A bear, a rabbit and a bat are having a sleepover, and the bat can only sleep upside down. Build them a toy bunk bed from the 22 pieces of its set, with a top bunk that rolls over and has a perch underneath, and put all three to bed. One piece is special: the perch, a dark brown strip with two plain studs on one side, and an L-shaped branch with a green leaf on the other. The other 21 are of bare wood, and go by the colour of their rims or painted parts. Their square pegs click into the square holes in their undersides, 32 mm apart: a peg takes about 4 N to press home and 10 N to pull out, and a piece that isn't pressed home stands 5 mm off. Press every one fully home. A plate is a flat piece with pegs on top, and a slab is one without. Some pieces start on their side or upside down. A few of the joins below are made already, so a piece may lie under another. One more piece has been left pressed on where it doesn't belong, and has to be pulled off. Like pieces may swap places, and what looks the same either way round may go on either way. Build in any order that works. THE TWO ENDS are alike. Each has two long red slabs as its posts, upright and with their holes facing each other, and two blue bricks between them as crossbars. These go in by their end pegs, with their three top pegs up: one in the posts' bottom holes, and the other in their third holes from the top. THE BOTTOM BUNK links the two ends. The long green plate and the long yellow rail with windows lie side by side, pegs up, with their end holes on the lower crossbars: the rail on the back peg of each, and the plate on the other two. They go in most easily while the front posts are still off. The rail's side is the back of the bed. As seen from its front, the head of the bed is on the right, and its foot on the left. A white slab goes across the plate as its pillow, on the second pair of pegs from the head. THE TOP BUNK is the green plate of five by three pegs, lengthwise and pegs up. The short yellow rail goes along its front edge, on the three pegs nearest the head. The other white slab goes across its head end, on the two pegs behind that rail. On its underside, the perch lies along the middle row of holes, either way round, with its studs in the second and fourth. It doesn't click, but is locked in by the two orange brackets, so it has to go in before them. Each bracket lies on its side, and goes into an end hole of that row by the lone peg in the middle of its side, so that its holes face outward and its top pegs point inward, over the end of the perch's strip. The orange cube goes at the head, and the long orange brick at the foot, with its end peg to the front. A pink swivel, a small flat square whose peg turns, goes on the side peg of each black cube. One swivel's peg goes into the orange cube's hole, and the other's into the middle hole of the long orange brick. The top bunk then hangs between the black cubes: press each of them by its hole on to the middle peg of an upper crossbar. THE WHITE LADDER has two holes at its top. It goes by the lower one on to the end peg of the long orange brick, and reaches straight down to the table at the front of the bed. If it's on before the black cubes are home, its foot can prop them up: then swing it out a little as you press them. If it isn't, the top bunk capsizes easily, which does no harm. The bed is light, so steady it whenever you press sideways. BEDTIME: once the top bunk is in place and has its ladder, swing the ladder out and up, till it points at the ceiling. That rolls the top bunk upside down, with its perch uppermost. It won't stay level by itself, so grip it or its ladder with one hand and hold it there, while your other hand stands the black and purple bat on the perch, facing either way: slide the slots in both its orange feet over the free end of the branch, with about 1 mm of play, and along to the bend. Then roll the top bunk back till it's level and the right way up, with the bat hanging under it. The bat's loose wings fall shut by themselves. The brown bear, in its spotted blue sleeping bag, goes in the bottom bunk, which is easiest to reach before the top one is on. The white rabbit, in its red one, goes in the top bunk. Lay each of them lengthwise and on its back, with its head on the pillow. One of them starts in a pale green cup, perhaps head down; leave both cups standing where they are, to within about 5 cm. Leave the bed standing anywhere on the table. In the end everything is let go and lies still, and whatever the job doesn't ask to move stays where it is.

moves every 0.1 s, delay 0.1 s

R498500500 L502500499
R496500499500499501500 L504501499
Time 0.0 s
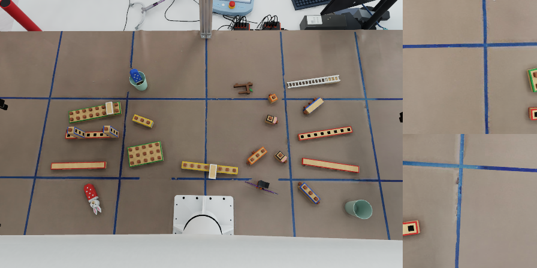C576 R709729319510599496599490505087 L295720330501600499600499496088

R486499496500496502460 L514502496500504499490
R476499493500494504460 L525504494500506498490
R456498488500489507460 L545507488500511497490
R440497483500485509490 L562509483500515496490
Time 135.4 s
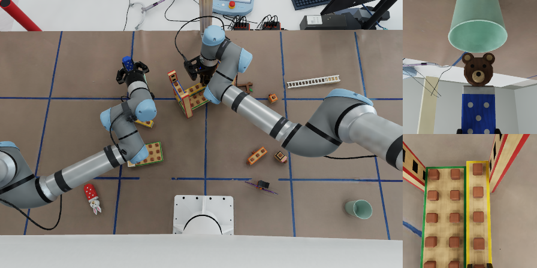C576 R501759374486599491451501587019 L421726385460535585410500457038

R501477500 L500499499
R503468501 L500497499
R504455501 L504488497500498495490
R504445501 L507480496500497491490
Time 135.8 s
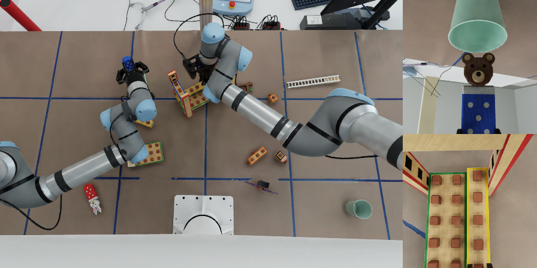C576 R500754374486599491450500587019 L421725385460535585410500457038

R504435501 L517465494500494482490
R504428501 L526452493500491475490
R504424501 L541445492500488466490
R504421501 L552441491500484460490
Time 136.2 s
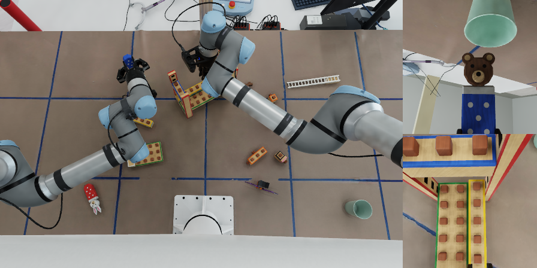C576 R501739374486599491450501587019 L424719383461541583412511453038

R510420497501502502526 L563445491499481455490
R518420493502505504526 L570449491498478452490
R537429484502510507526 L576459491496475450490
R555439476503515509526 L581466490494473450490
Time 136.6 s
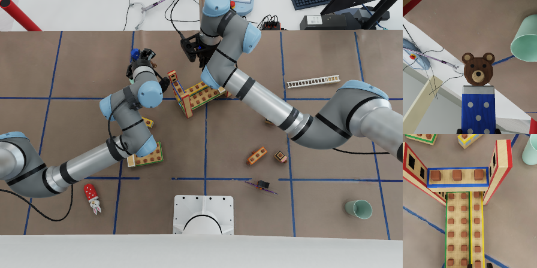C576 R502720373484598492452499588025 L439706381466555577429539441038

R572455468503520512513 L583476488492471450490
R584467461503523514500 L585484487490469451490
R592482457502524516500 L584495483487468453490
R596493454502525517500 L584502481484467454490
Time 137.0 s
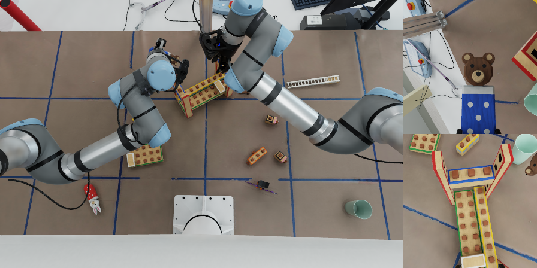C576 R517708366475597498466493594045 L459700378477572566466557425038

R598505453501524518500 L581510476481466456490
R598515452500524518500 L579516472479466457490
R596526453499523518500 L573525466476467461490
R594534453498523518500 L569531461475468463490
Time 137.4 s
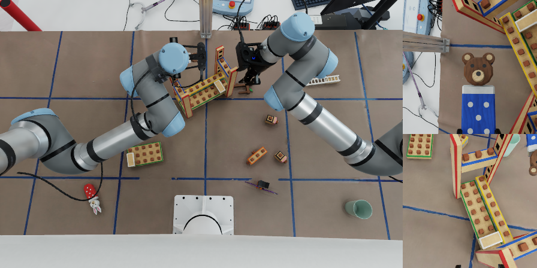C576 R540709356461592506487488598045 L478702372491587549510550414038

R591544455498522518500 L559542459477473470490
R588552456498521517500 L551551458479477476490
R584561459497519517500 L541562469485484484490
R580568459497518517500 L533571480490490490490
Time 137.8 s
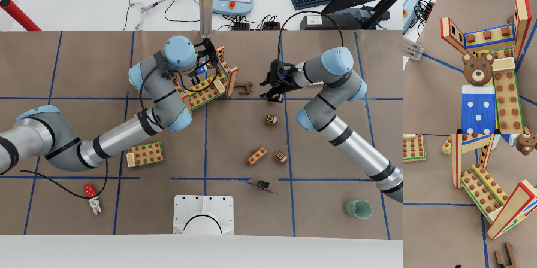C576 R562719345449585513507489599045 L493712363506595531541526412038

R576576462496517516500 L525574492495495495490
R572581464496516516500 L520575499497497498490
R565582467496514515500 L516570503
R559582471497513514500 L514564505
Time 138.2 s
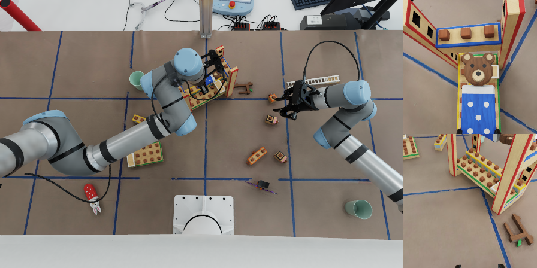C576 R579737336441578519522493597045 L500729360510596525548517414038

R547572476497510511500 L513557505
R538562481498508509500 L513551505
R527545486498506506500 L510544504
R518531491499504504500 L507539503
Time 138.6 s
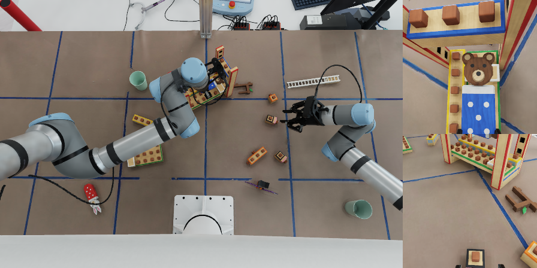C576 R591755331435572523531498595045 L503743361510596525548517414038

R511518494499502502500 L505529502
R507510497 L503521501
R504505498 L502513500
R503503499 L502507500
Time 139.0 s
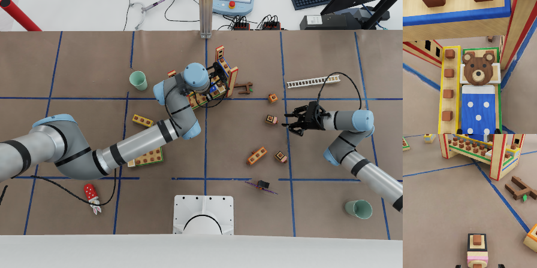C576 R594761329433571524534500594045 L504751362510596525548517414038

R502502499 L502504500
R501501500 L501502500
hold
hold
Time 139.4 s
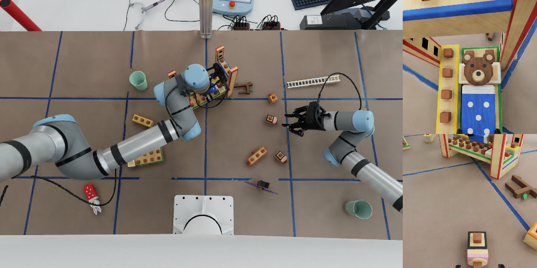C576 R594761329433571524534500594045 L504752362510596525548517414038

hold
R499500500
R498501501 L501502500
R491503503 L501504500501501499490
R484505505 L501507500
R476510508 L501509500
R470514510500501500500 L499512499
R469519510 L499513499
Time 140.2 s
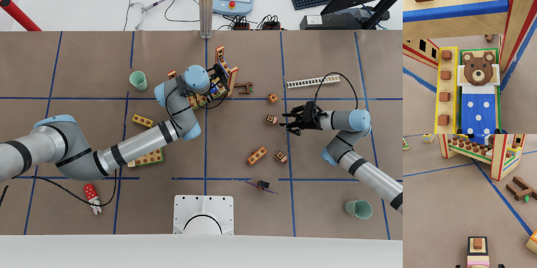C576 R591762330433571524534500594045 L505753362511596525548517414038

R470522510 L498512500
R475522509 L498510500
R479520507 L498508500
R485515505 L498505500500500499514
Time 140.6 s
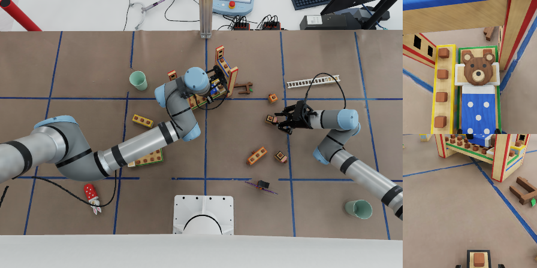C576 R584767332433571524534500594045 L505756362511596525548517414038

R490511504 L498503500500500499507
R494507502500500500492 L498502500500500500507
R497504501500500500492 L498502499500500500507
R498502501500500500460 L498500499500500500506
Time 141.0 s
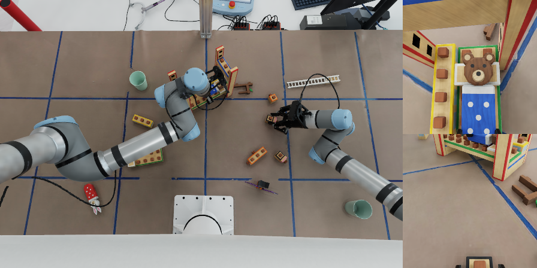C576 R581770334434571524534500594045 L505757362512596526548517414043

R499501500500500500460 L498499499
R500501500500500500461 L498494497
R500500500500500500463 L498488496
R500499500500500500469 L496479494
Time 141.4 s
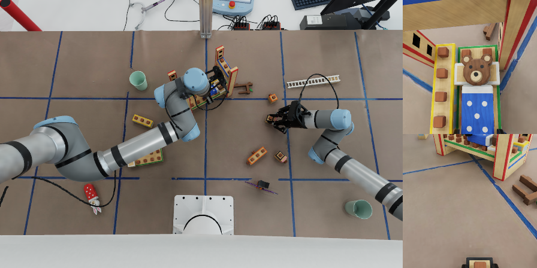C576 R580770334433571524534500594031 L505756362512596526548517414045

R500498500500500500469 L495472492
R500493500500500500469 L500467484500501502500
R500488500 L505465476500502503500
R501483500 L514471458500504507500
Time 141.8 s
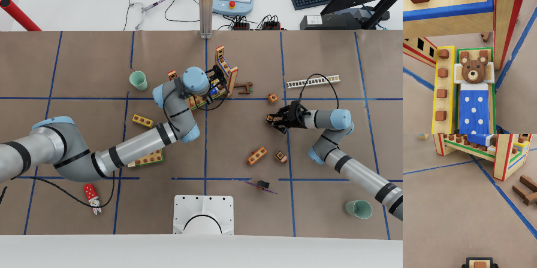C576 R580770334433571524534500594031 L505750359512596526547517414045

R502481500 L522479441500507510500
R502483500 L519485422499512513500
R502486500 L513489408498516515500
R502491500 L491491403495520514500
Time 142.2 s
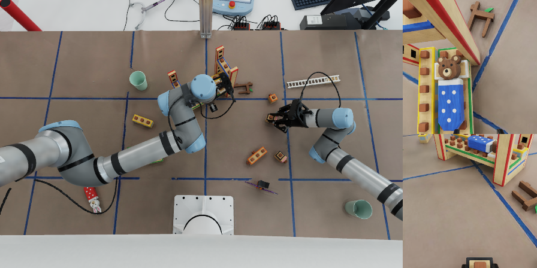C576 R580766334433570524534500594031 L509745346506597525541520411045

R502494501 L471492402493523512500
R502496501 L444494413490525507500
R502498501 L426494424488526501500
R502498500 L412496442487526494500
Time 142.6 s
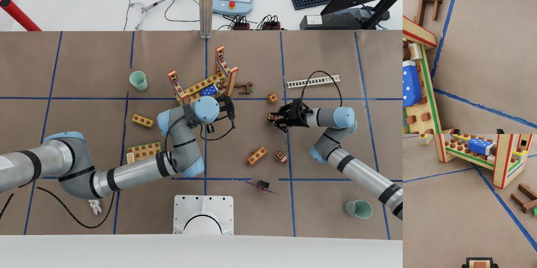C576 R580765334433570524534500594031 L504743324500598520523519404045

R502499500 L403498456486526488500
R502499500 L398500474487525483500
R502499500 L396502485487524479500
L396505498488522476500
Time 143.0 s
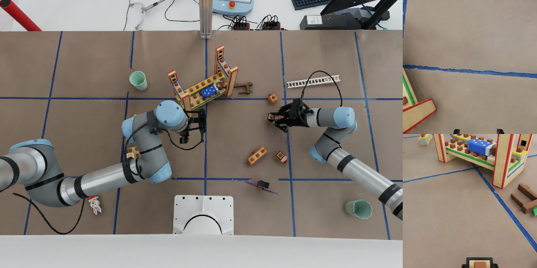C576 R580764334433570524534500594031 L482743312511599507502507400045

L396508507489521474500
L397512517490519473500
L396516524491518472500
L398521533493516473500
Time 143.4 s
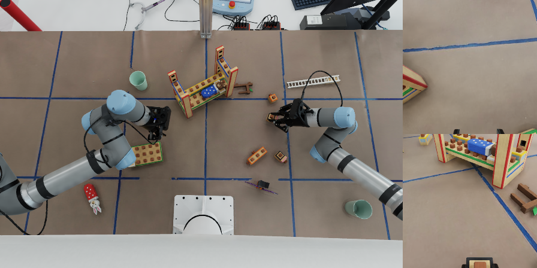C576 R580764334433571524534500594031 L458746314532595493485498401045

L400525539495515474500
L406528545496513476500
L412531548497512478500
L428528544498510483500
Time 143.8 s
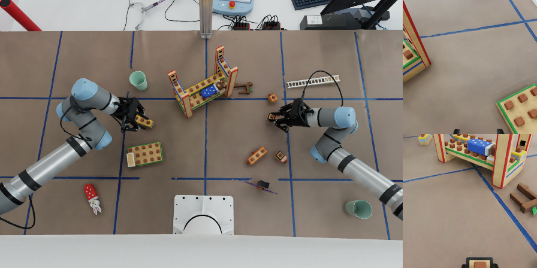C576 R581764334433571524534500594031 L435752323550585483472497404045

L442525540499508486500
L459518529500505491500
L473512520500503494500
L484507512500502497500
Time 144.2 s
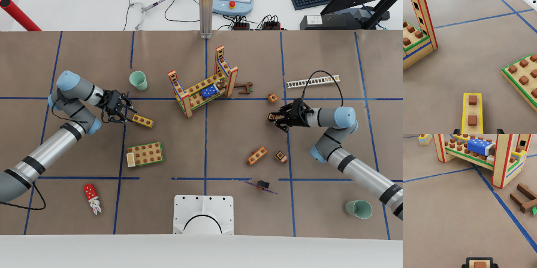C576 R581764334433571524534500594031 L421759333559578478465500406045

L491503507
L495501504
L497500503
L498499502
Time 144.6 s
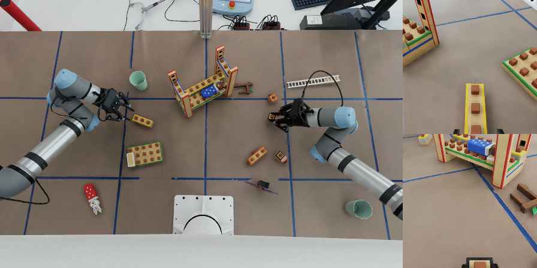C576 R581764334433571524534500594031 L418760335560577477464500407045

L498499502
L499499501
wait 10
R500499500499501499490 L501501499
R500498500498501499490 L503501499
R501492499492505497490 L509504496
R503486499486508495490 L516507494
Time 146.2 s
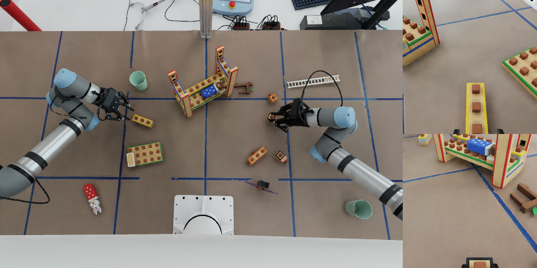C576 R580764334434571524535501594031 L418760336560576477464501407045

R506476498475517491490 L524514491499499500500
R508468497465524487490 L530519489
R511465494454534484490 L531523489
R513463492446542481490 L529527489
